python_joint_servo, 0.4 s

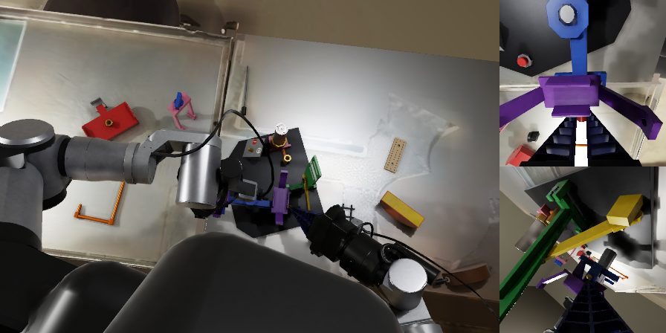R joints -3 -39 32 -90 -111 37 -50, 286 -59 97, 36 80 -49, -81 0 -59, 0. L joints -41 45 -62 -115 46 90 93, 244 146 93, -1 2 -100, -97 -23 1, 14. Camera 140 -1 973, 23 9 -97, 35 -94 0
right.servo_j([-0.055, -0.689, 0.556, -1.573, -1.935, 0.639, -0.867])
right.gripper.move(0.000)
left.servo_j([-0.715, 0.780, -1.078, -2.003, 0.808, 1.569, 1.617])
left.gripper.move(0.014)

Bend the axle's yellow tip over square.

right.servo_j([-0.073, -0.662, 0.553, -1.514, -1.934, 0.643, -0.891])
left.servo_j([-0.716, 0.778, -1.080, -2.007, 0.801, 1.561, 1.613])
left.gripper.move(0.000)
